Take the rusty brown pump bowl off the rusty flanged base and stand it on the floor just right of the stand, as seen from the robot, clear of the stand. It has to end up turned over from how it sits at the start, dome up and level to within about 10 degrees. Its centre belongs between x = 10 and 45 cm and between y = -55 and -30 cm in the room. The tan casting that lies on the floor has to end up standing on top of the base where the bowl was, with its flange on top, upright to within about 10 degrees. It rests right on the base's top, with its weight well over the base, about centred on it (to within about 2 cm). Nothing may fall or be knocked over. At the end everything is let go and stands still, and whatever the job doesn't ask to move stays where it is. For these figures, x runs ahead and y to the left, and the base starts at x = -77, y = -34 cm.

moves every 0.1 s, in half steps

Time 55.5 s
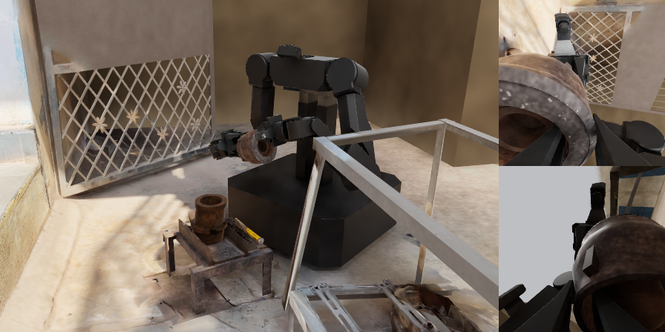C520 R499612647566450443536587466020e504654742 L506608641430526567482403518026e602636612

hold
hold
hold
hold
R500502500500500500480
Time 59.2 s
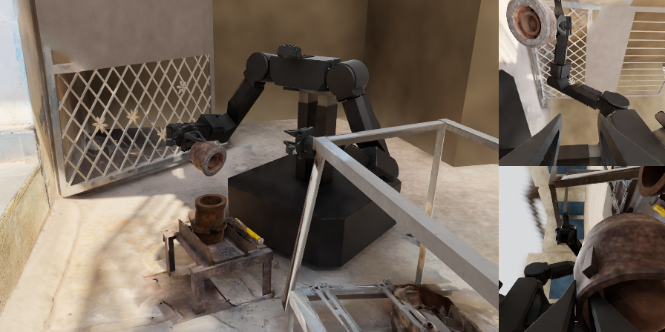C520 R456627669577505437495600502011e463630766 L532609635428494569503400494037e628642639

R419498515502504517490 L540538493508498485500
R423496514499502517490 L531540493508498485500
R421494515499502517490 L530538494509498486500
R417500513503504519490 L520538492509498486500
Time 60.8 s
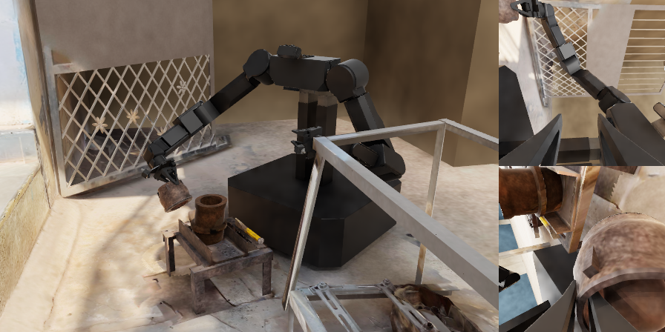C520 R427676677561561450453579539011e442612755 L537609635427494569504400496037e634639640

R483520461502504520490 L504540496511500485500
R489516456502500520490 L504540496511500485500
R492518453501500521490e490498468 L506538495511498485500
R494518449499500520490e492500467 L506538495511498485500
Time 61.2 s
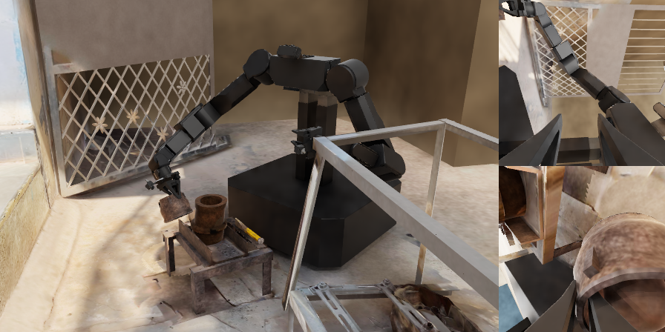C520 R429690675552574457444568548011e443615750 L537609635428494569504400495037e634639640

R492518453502498520490 L504540496509500486500
R488520451502502520490 L504540496511500485500
R488522451502502520490 L503540494511498485500
R489522450502502517490 L505540493511498485500
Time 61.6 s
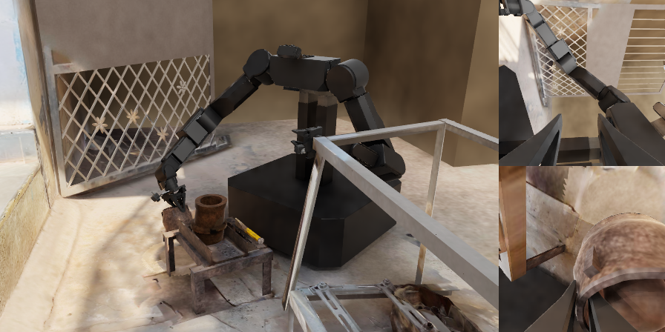C520 R432704672542584465436555554011e444618744 L537609635428494569504400496037e634639640

R489522450503502519490 L504540496511498485500
R488524449505500520490 L504540496511498485500
R482504454499500514490 L504540496511500485500
R476496457497502511490 L504540496511500485500
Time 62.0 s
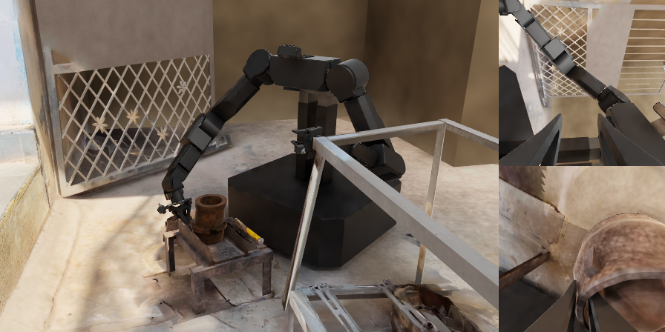C520 R437715668535589472431545557011e447623736 L537609635428494569504400495037e634639640

R476496457497502514490 L504540496511498485500
R472498463501502516490 L505540493509498486500
R476494465501502513490 L504540496511500485500
R476494465501502513490 L504540496511498485500
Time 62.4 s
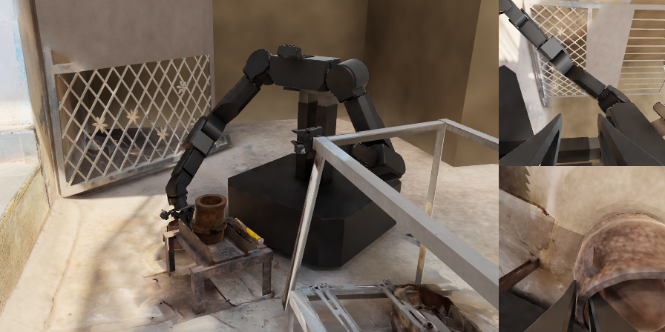C520 R437720668529593477429537560011e449625732 L537609635428494569504400496037e634639640

R475492464499502514490 L505540493511498485500
R480492464501502513490 L504540496511500485500
R486492467504502513490 L504540496511500485500
R482484468500500508490e503502486 L503540494511498485500
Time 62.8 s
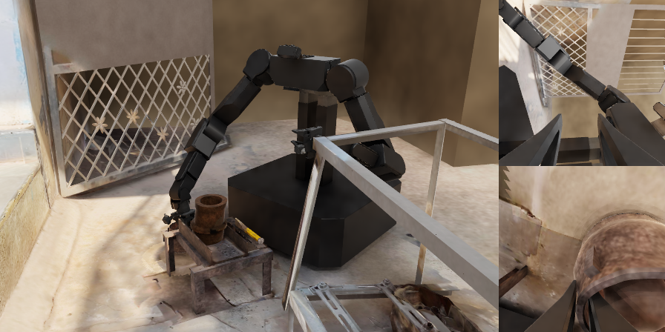C520 R438725667521596483427527563011e451626729 L537609635428494569504400496037e634639640

R486488472500498508490e503504489 L505540493511498485500
R484492477500506508490 L504540496511498485500
R491496484501504507490 L504540496511498485500
R492496491 L504540496511500485500
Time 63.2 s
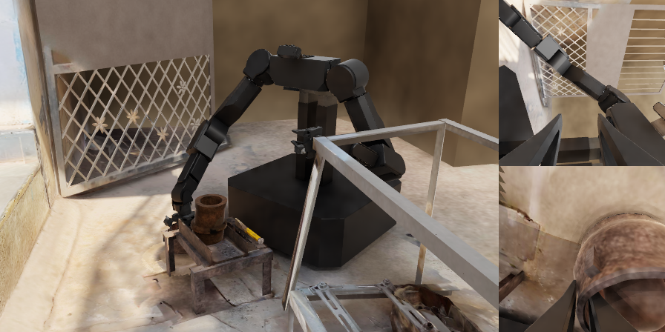C520 R439727666517598487426521563011e452628726 L537609635428494569504400495037e634639640

R492496497 L504540496511500485500
R493500501500502500490 L504540496511498485500
R494504505 L505540493511498485500
R494508508 L504540496511500485500
R494506508501502499516 L504540496511500485500
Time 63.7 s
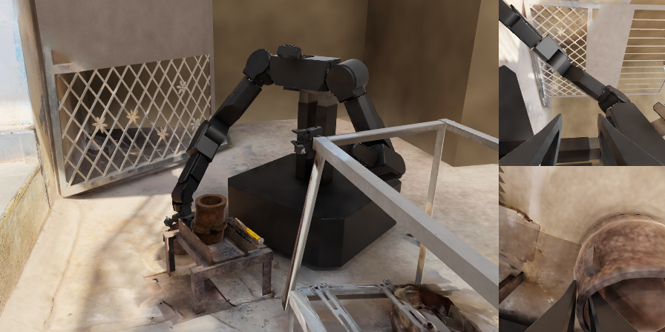C520 R439727665517598487425521563012e453628726 L537609635428494569504400495037e634639640

R493504510501502499516 L503540494511498485500
R493502507500502500513 L505540493511498485500
R491504508 L506540495509498486500
R493504510 L504540496511498485500
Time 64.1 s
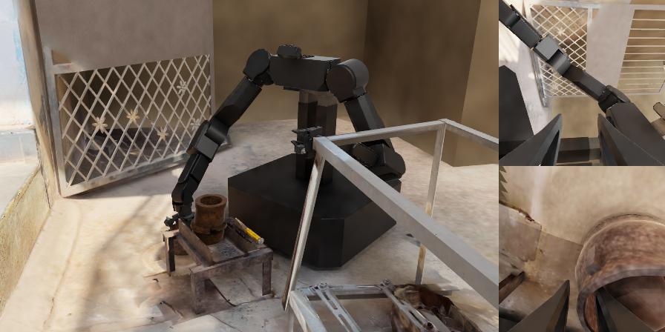C520 R439727665517598486425522563025e453628726 L537609635428494569504400495037e635639641

R493504510 L504540496511500485500
R493504510 L504540496511500485500
R493502510 L503540494511498485500
R493504510 L503540494511498485500
R493502510 L504540496511498485500
R493504510 L503540494511498485500
R493502510 L504540496511500485500
R493502510 L504540496511500485500
R493502510 L503538494511498485500
R493502510 L505538493509498486500
R494502508 L504538496509500486500
R495504507 L503540494511498485500
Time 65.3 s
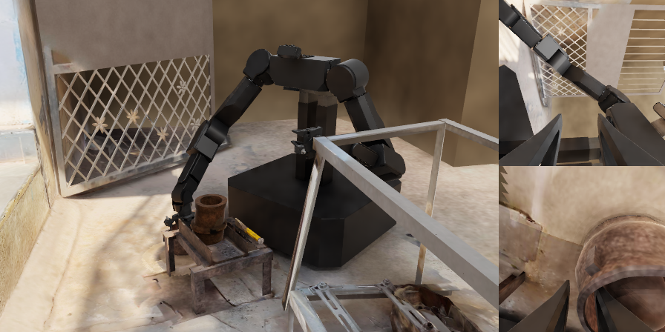C520 R439727665517598486425522563025e453628726 L538609635428494569504400495037e635639641

R498504507 L503540494511498485500
R497504508 L504540496511500485500
R498504507 L504538496509500486500
R498504507 L505538493509498486500
R497504506 L505540493511498485500
R500504506 L503540494511498485500
R498504507 L503540494511498485500
R500504506 L504540496511500485500
R500504503 L504540496511500485500
R501504504 L503538494509498486500
R500504506 L505538493509498486500
R498504504 L503540494511498485500
R500504503 L503540494511498485500
R500504506 L504540496511500485500
R498502504 L504540496511500485500
R500502503 L503538494509498486500
L505538493509498486500
L503540494511498485500
R495482507503502500500 L503540494511498485500
R492460512 L504540496511500485500
